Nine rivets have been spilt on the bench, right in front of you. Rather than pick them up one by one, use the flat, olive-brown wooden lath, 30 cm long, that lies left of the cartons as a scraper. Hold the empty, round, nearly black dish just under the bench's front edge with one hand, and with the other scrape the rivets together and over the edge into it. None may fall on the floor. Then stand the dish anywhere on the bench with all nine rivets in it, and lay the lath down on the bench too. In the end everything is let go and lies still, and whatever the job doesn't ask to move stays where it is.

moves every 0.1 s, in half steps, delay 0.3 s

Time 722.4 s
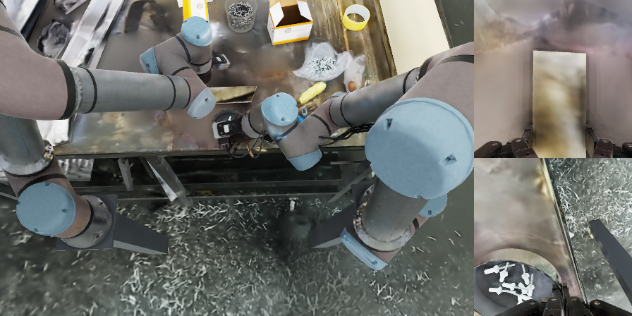C570 R486729353452586513473500404004 L466737395492600499495500600062

R500514502
R500508500
R500506498
R500504498
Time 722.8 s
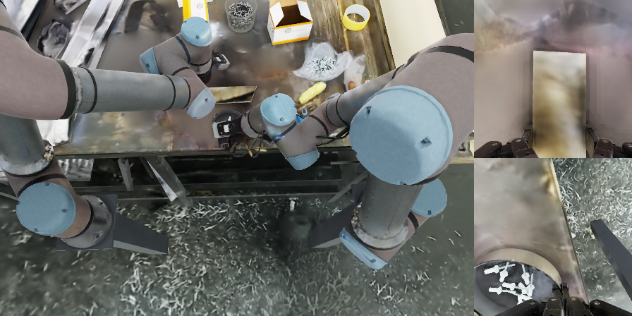C570 R486733354451586513473500404004 L466737395492600499495500600062

hold
R500502498500500498525 L502500500500502500526
R500500498500500498525 L500498500500500500526
R500500500500500498525 L502498500500500500526
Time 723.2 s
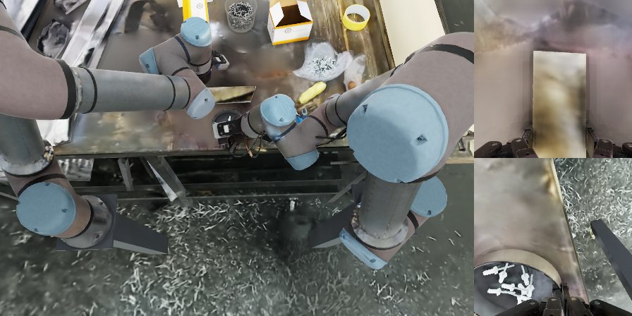C570 R486733354451586513473500404004 L465737395492600499495500600062

R500500500500500500525 L502498500500500500526
R502480502500500500512 L500484500500500500522
R504464500 L502470500500500500507
R514432497 L500440500
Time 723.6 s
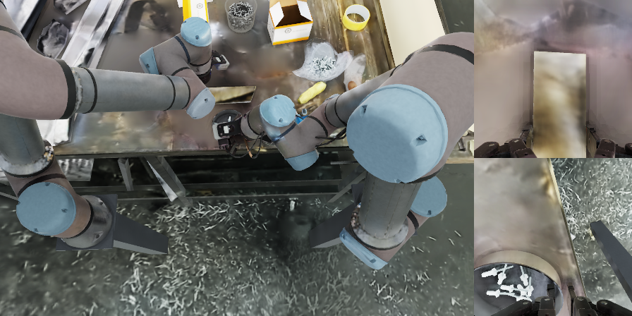C570 R486734354452587513474500404023 L465737395491600499495500600073

R522408496 L498416502
R558392486 L480394500
R589386477 L464378498
R609392470 L444380499
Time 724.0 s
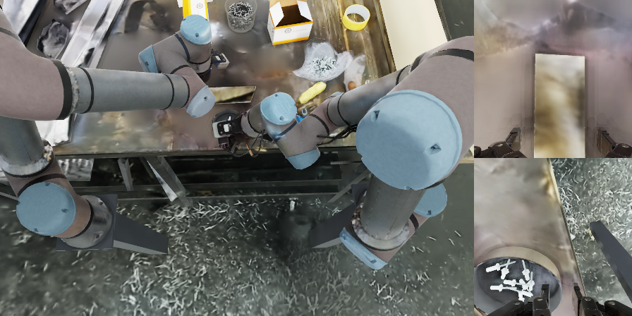C570 R487730354452587513473500404029 L465734395491600499495501600087

R620402467 L432386497
R608422468 L434406498
R591438473 L440422498
R562460480 L456448498
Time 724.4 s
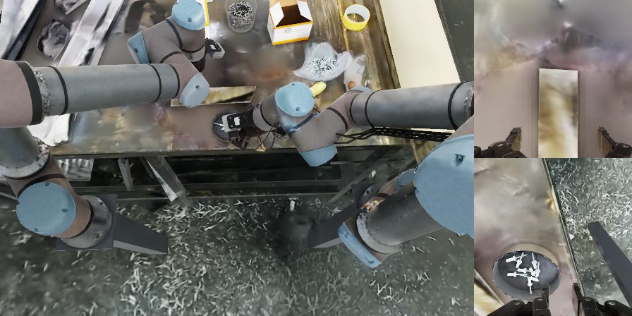C570 R495717352452587513473500404029 L461721394491600499495501600087

R539476488 L472468499
R521486492 L484482498
R510494497 L490492499
R506496499 L494496499
